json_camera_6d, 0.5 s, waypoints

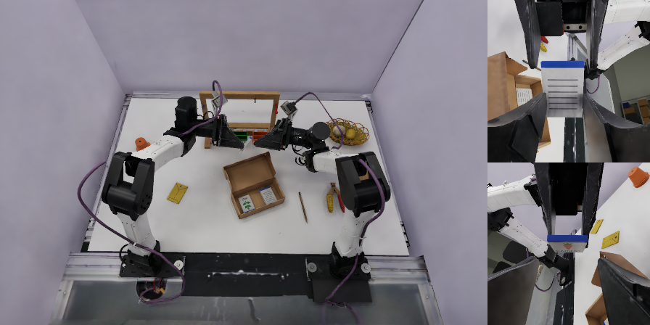R 50 -68 892, -99 -16 -4, -3 -9 100, 66. L -12 -62 891, 99 11 3, 2 12 -99, 43. Camera 974, 1 -50 -87
{"right": {"position": [0.050, -0.068, 0.892], "rotation": [0.159, -0.983, -0.086, -0.030, -0.092, 0.995], "gripper": 0.066}, "left": {"position": [-0.012, -0.062, 0.891], "rotation": [0.111, -0.987, -0.112, 0.019, 0.115, -0.993], "gripper": 0.043}}

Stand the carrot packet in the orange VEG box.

{"right": {"position": [0.024, -0.075, 0.890], "rotation": [0.154, -0.983, -0.104, -0.022, -0.109, 0.994], "gripper": 0.067}, "left": {"position": [-0.012, -0.061, 0.892], "rotation": [0.111, -0.988, -0.104, 0.023, 0.107, -0.994], "gripper": 0.032}}
